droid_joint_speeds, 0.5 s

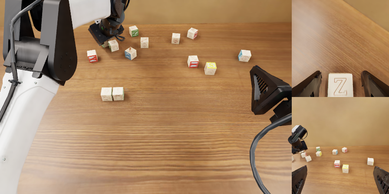R joints -7 1 1 1 -15 6, 243 -236 210, 99 13 1, 13 -99 -9, 91. L joints -16 158 140 -41 -32 -48, 631 161 35, 57 38 -73, 63 -77 10, 51. Camera 10 9 442, 62 -1 -79, -2 -100 -1

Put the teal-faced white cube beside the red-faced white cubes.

[0.00, 0.00, 0.00, 0.00, 0.00, 0.00, 0.00, 0.00, 0.01, 0.08, -0.06, -0.01, -0.01, 0.81]
